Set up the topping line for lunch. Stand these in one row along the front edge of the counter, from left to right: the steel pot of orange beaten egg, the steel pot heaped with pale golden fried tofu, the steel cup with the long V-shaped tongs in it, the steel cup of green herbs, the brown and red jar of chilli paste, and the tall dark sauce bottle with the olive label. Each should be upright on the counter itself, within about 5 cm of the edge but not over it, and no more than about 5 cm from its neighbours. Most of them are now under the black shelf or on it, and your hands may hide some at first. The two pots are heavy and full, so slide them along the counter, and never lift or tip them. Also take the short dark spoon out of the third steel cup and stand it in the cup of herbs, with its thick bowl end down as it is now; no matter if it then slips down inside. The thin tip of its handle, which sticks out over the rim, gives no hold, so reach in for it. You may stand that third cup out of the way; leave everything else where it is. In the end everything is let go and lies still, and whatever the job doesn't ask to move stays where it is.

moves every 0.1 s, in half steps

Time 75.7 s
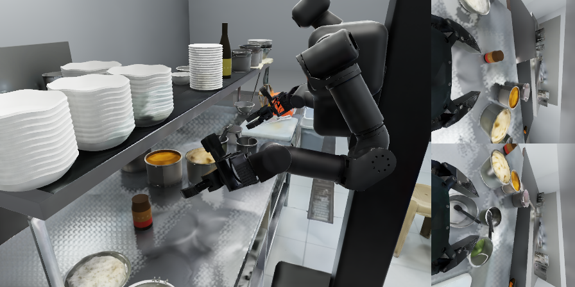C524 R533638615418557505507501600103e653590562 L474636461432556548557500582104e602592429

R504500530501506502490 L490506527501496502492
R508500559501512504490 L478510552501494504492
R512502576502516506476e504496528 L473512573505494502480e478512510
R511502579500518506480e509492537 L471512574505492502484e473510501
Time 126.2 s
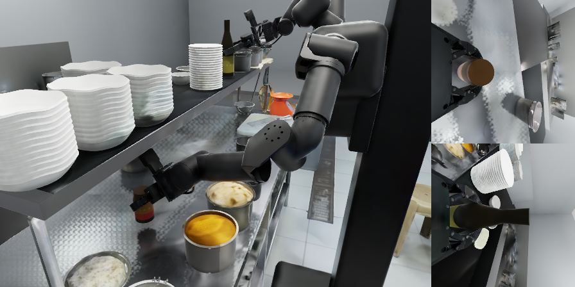C524 R503544621411539478477501597069e613463602 L430655465438566542557501582067e541575407

R492478501502500506490 L498494505
R492480501 L495494504
R494484500 L497494503
R496490501 L496494501
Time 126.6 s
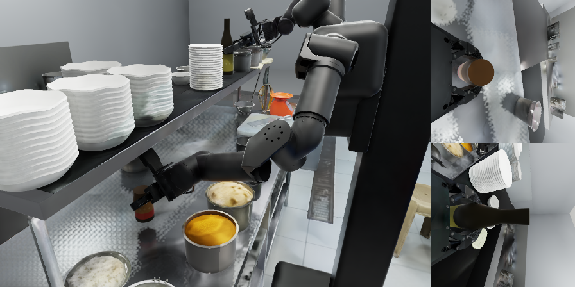C524 R502542620410538478477500597069e613463602 L430655465438566543557500582067e541575407

R498494501 L496496501
hold
hold
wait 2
R526500491 L518498521500506500490
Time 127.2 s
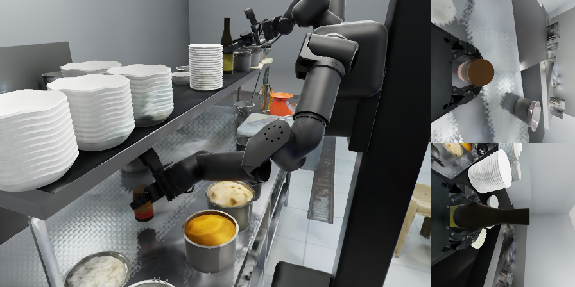C524 R503541620410537479477500597069e614463601 L430654466438566543558500582067e541575407

R553500481500498500490 L536498542500510500490
R570502477 L549502555500512500490
R575500478497498499490 L554506551499512498490
R570500477e560496483 L551504548499512498490
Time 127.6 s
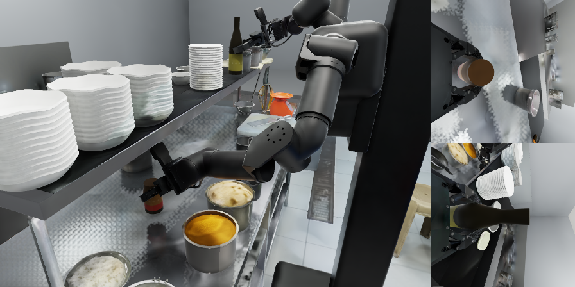C524 R516541616410538477475500597069e622460597 L438653477441565549564500577067e543575406

R570500477498498501490e562498482 L548504547499512498490
R571500479 L549504548497512499490
R570502477498498501490 L549504548497512499490
R569514478 L550502550499512498490
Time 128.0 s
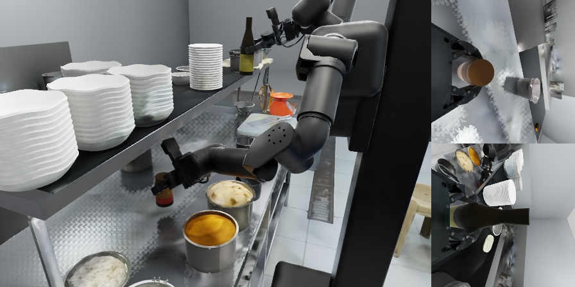C524 R529541611411537475472499596069e632460593 L446653487446565553570500571067e544576406

R566524477 L550504550499512498490e515514505
R562530478497500499490 L549504548499512498490e515514507
R553544481e534520518 L549502555502512499490
R543558485e530532538 L549502555500512500490
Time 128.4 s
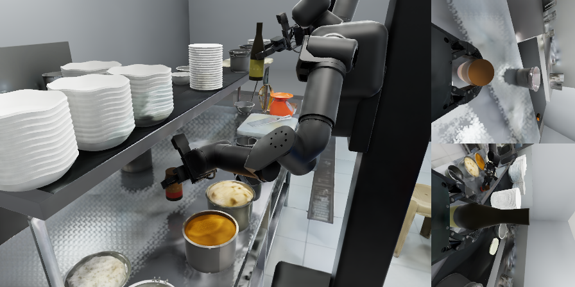C524 R540548607411538474471498596069e637462594 L455653496450565557576501565067e546578407

R538560482496500499490 L549504555499512498490
R531564485 L545502556499512498490
R526570489 L540498558500512500490
R523572486495500498490 L540496558500512500490
